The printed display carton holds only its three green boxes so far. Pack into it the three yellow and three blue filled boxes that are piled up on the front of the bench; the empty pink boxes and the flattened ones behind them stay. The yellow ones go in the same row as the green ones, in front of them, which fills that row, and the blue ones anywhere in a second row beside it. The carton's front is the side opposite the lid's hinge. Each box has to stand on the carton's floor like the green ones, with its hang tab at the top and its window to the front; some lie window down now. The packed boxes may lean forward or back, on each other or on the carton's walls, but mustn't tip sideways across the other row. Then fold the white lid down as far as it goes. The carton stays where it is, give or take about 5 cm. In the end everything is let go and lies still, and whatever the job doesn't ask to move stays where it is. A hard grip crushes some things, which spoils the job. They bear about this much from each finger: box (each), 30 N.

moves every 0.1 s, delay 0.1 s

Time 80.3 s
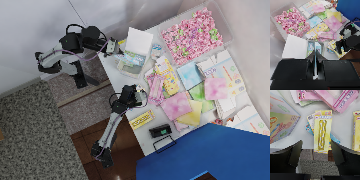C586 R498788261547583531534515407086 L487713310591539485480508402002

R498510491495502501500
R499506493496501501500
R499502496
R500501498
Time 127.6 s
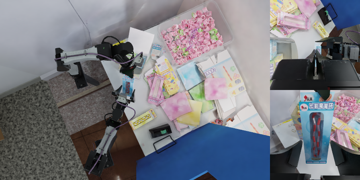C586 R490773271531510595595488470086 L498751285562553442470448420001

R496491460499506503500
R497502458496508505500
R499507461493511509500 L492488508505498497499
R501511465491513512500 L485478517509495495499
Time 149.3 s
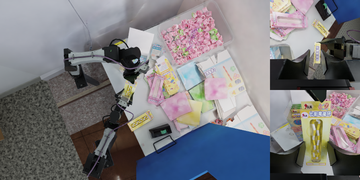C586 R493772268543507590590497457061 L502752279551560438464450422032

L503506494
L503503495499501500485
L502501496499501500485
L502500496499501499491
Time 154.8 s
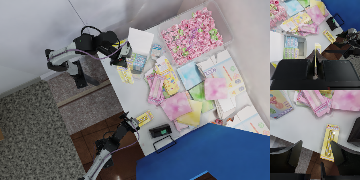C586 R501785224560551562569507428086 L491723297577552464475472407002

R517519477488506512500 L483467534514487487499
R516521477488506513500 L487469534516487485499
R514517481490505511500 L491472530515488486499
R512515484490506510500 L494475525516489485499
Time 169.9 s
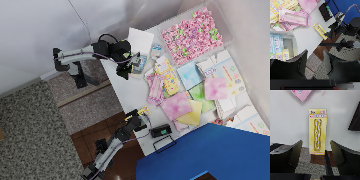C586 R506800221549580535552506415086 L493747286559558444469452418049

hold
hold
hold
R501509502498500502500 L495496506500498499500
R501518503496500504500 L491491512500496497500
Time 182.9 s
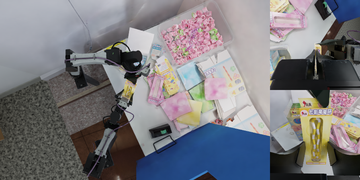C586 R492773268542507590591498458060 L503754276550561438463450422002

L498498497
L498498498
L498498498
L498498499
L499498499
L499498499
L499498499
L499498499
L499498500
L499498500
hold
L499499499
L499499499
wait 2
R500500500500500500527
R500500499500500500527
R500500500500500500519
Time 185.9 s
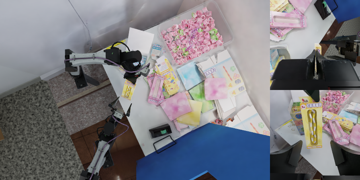C586 R486768252547508588588500453086 L502753276550560438463450422001

R501504473486511513500 L485469522506489496499
R505501471486511513500 L484468525506489496499
R507501468486512513500 L483470527506488497499
R507500465486511514500 L482469528506488496499
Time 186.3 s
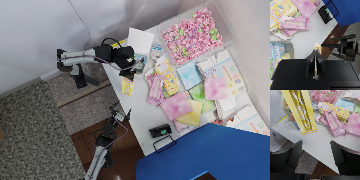C586 R486768245553522582583504445086 L499743280560559446466458416001

R507502463485509515500 L482469529506488496499
R506502464485508516500 L482472529505488496499
R505501463485508516500 L483473531507489495499
R504501463485507516500 L483475533508490495499
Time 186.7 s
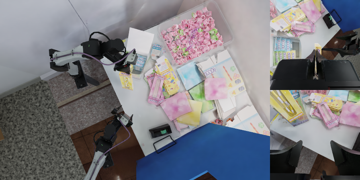C586 R490765237558536573577507436086 L494730288571555456472465410001

R504501462485507516500 L484475534509490494499
R504500461484508517500 L484475535510490493499
R504500460483508518500 L483476536511489492499
R502504464484507517500 L485479532511490493499
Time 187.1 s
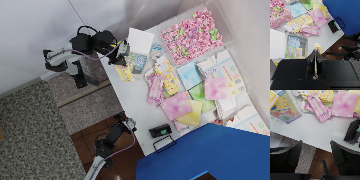C586 R495761226560551561568508427086 L489719298581550469481474406001

R503507460480506518500 L489480533513490491499
R502508457478505519500 L494481533515490490499
R500505463481504517500 L498486529514491491499
R496504465483503516500 L503490523514492491499
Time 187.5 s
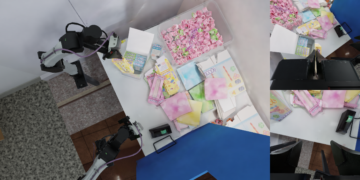C586 R501758217559566547558506419086 L485712306588544482488484402001

R491505467484502516500 L507497517514493493499
R493503468485502515500 L510500515513494494499
R492503472487502514500 L511500513513495494499
R490505477489501512500 L511499510511496495499
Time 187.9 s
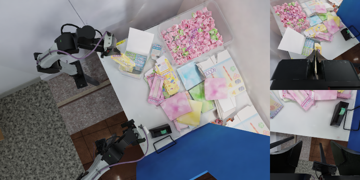C586 R503756209555575537553503415086 L483710310591540492494494400001

R489505480490500511500 L511501506509498496499
R490504483491500510500 L512503504507499497499
R493501484492500509500 L512507502506500499499
R493501485492501509500 L512508501505500500499
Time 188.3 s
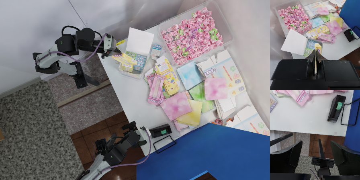C586 R504755206551580531550501414086 L484710310593537495495498400001

R493501484492501509500 L512508500505500500499
R493501485492501509500 L512509500505500500499
R492503486494500508500 L510508502504500500499
R491504489495499507500 L508505504504500499499
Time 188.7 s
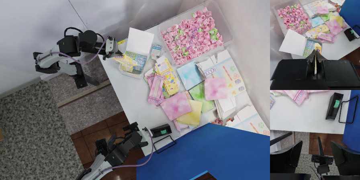C586 R505753204550582527548500412086 L486712309592539495495499400002

R489506490495499506500 L507502504504500499499
R490505492495499506500 L507501504504500499499
R490505492496498506500 L507501505504500499499
R490505493496498506500 L507501504504500499499
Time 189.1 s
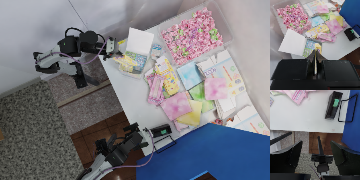C586 R505753203549583526548500412086 L486713309592539495494499400002

R491504494496498505500 L507501504504500499499
R494503495497499504500 L506503503
R496502497 L505504502
R498501498 L503504501
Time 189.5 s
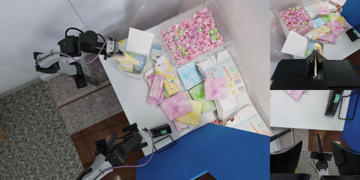C586 R503754202545586524549499413086 L487712310593537496495503400002

L502503500
L502503499
L502503499
L502503500
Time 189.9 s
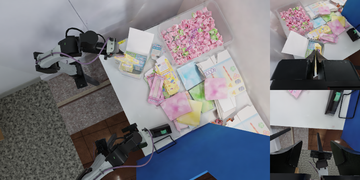C586 R502755201544587523549499413086 L487712310593537496494504400002

L502503500
L501502500
hold
hold
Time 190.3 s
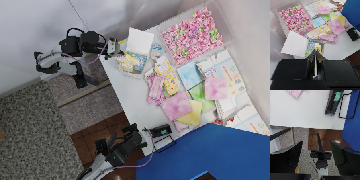C586 R502755201544587523549499413086 L488713310592538496494504400002

hold
L506513496498501504499
L511525492498503508499
L515537486498504511499
L516541483498505512499
L513540481498506512499
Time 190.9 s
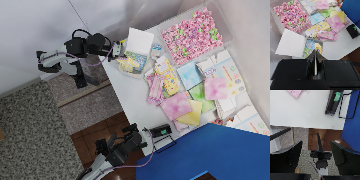C586 R502755201544587523549499413086 L490719308590543493491502400002

L512535482498505511499
L505536484498507512499
L498539487499508514499
L494541495500508515499
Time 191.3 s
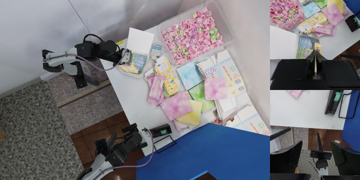C586 R502755201544587523549499413086 L495731302583554487485499401002

L493543499500508515499
L491548500500508517499
L490553498500509518499
L490540499500507514499
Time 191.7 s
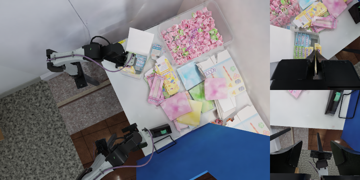C586 R502755201544587523549499413086 L496745301574565483479499402002

L493540502500505511499
L496540505500503507499
L498534505500503505499
L499533509501501504499
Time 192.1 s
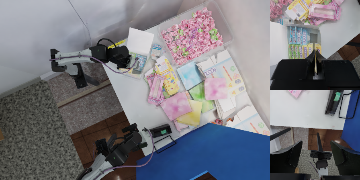C586 R502755201544587523549499413086 L494759302566573482475498403002

L501530513503499503499
L499533515503498504499
L499529511501500503499
L499526508499501502499
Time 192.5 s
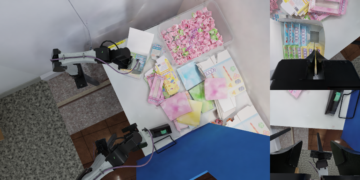C586 R502755201544587523549499413086 L495767303564575483475499403002

L498524507498502502499
L498522506498502502499
L498514504498501502499
L497509503498501503498
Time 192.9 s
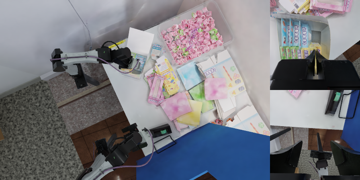C586 R502754201544587523549499413086 L495774305564575483475500403002

L496510502498501503514
L496510502498501503512
L495509502498501503509
L494509502498501504500
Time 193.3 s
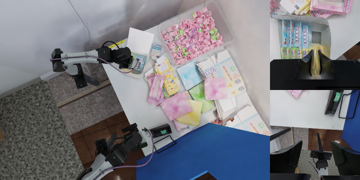C586 R502754201544587524549499413086 L496774305565574483475500403013

L494508501498501504500
L494508500499501504500
L491491499499500506500
L488474498499500507500
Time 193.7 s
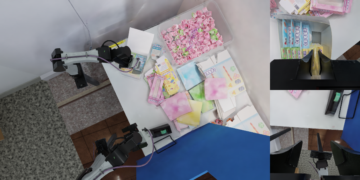C586 R502754201544587524549499413086 L496774306565574481474499404013

L487463504499496499500
L488456510499493488500
L483459522499490480500
L482457530499489475500
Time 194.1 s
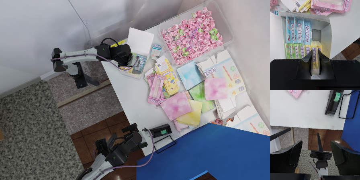C586 R502754201544587524549499413086 L492770308564575483476498403013

L491459526499491475500
L497462530500492475500
L498466531500494475500
L495468534501494475500
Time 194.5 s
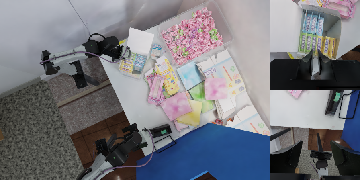C586 R502754201544587524549499413086 L486766319576564490487499401013

L495465536502494474500
L497463536502495472500
L497464538502495472500
L501465524503498477500
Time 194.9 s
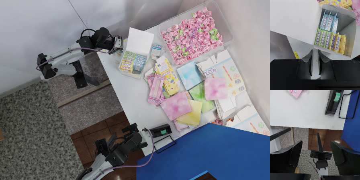C586 R502754201544587524549499413086 L482766333586551498498498400013

L505468523503499479500
L507470524503498479500
L504478530501496481500
L505482528501496483500
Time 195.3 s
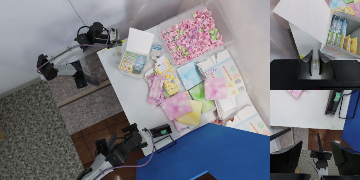C586 R502754201544587524549499413086 L481765343592539502503498400013

L508481518501499486500
L509479514502499487500
L509478513503499488500
L508480513503498489500
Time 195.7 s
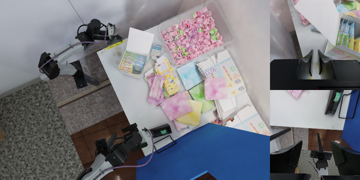C586 R502754201544587524549499413086 L481766350595531505507497400013

L507482512503497490500
L507483510503498491500
L506482510503498491500
L506483511503497491500
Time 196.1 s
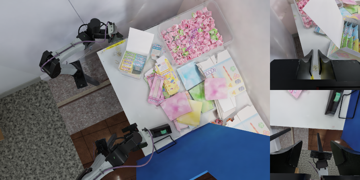C586 R502754201544587524549499413086 L483766354596527508509498400013

L505484510503497492500
L505483508502498492500
L504482506502498493500
L503482504502498494500
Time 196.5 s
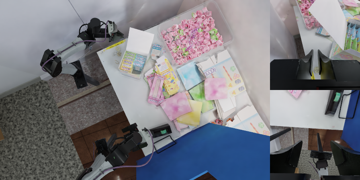C586 R502754201544587524549499413086 L484767356596525510510499401013

L503483502502499494500
L503483502502499495500
L503484501501499495500
L502485501501499496500
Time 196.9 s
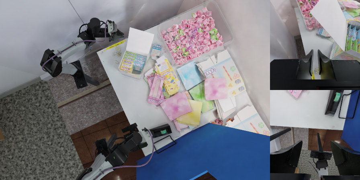C586 R502754201544587524549499413086 L484766357597523510511499401013

L501487501501499496500
L501489500502500497500
L500491500
L500493500
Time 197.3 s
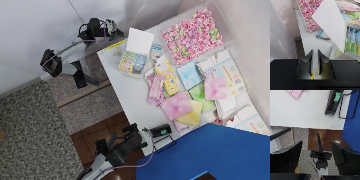C586 R502754201544587524549499413086 L484764357597521511511498401013

L499494500
L499494500
L500495500
L500496500
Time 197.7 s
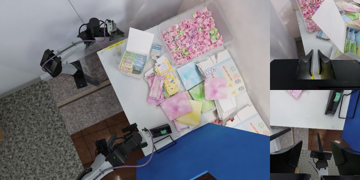C586 R502754201544587524549499413086 L484763357597519511511499401013

L500498500
hold
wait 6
L515495499501498499487
L529492498501497499487
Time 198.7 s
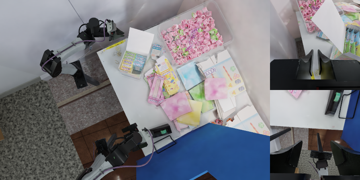C586 R502754201544587524549499413086 L484763357598519511511499401009

L527494500501496499495
L531501491497497503500
L530509486494496507500
L525512487493497507500
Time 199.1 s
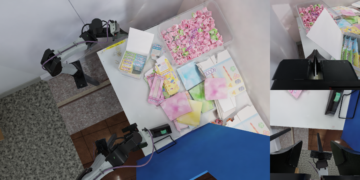C586 R502754201544587524549499413086 L491757355598515511510503401000

L510501479495499509500
L496492473497501511500
L491487461498504513500
L487484454499508514500
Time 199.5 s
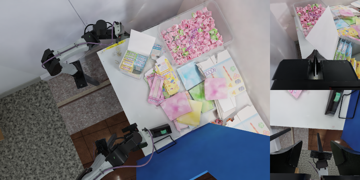C586 R502754201544587524549499413086 L496751348597520510510502400000

L487494461499507514500
L486510462498507518500
L486522458497508521500
L487524461498507520500
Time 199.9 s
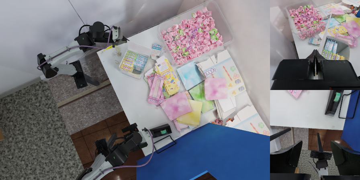C586 R502754201544587524549499413086 L493742336596527501500504400000

L487527461499508521500
L487531461500508523500
L489531466501507521500
L489538467502508523500
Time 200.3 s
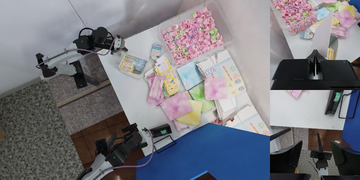C586 R502754201544587524549499413086 L490744323591540491489503401000

L490547469503508525500
L492545475503506522500
L492552480503505523500
L491557485503503523500
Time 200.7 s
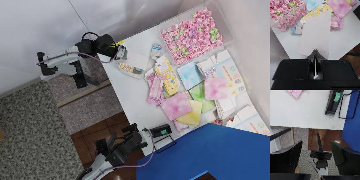C586 R502754201544587524549499413086 L488750313583553484479503402000

L492559486504503523500
L496551490504502516500
L498543495504501509500
L498539498502499506500
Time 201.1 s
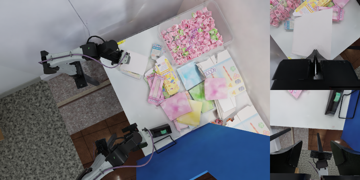C586 R502754201544587524549499413086 L488759308576563483476503403000

L500534498500498504500
L501524498500498503500
L500517498501498503500
L500513497501498503500
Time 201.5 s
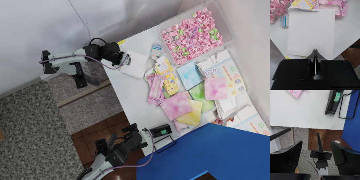C586 R502754201544587524549499413086 L488765309574565483476502403000

L498514497500498503500
L496506497499498506500
L493498497499498509500
L488481498498501508540
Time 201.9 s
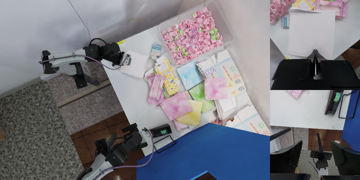C586 R502754201544587524549499413086 L488765308575565484477503403000

L486467500498503506540
L482472503498502506540
L480481506497501507540
L483499504497501509540
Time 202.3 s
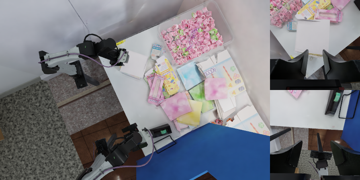C586 R502754201544587524549499413086 L486749309577562484477504403052

L487509500498502509526
L492514497498503509507
L494514497498503507500
L496512498499503506500
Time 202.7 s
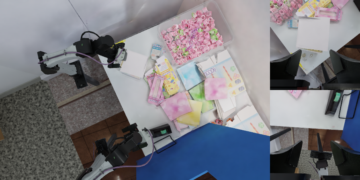C586 R502754201544587524549499413086 L483748310575564484477502403086

L497511499499502506500
L498510500499502505500
L499508500499501504500
L499503500
